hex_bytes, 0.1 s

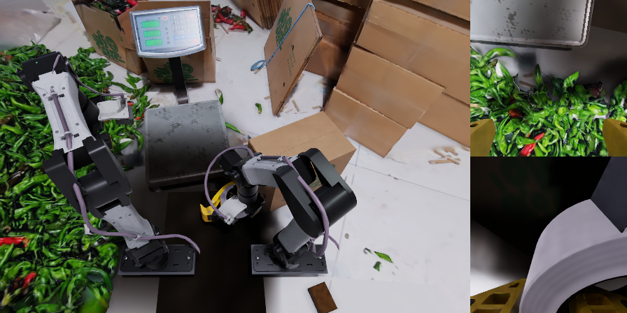R 36 844 351, 1 100 -1, -68 2 73, 26. L -346 604 469, 10 98 18, 26 15 -95, 77. Camera 934, 0 84 54, 100 0 0

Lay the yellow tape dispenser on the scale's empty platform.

7FD8157ED7F37F97ECE9180080080080080080031B
